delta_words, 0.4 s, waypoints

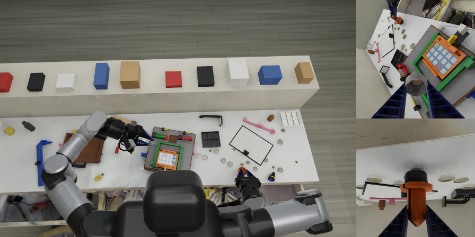R 353 1279 293, 7 69 72, -99 -1 10, 26. L -127 1131 396, 81 56 -18, -56 65 -51, 31. Camera 1341, 1 91 42, 100 -1 0

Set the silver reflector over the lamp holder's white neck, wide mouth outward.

R down 1 tipnear 1 close 26 L right 16 down 2 away 2 tipaway 0 close 31
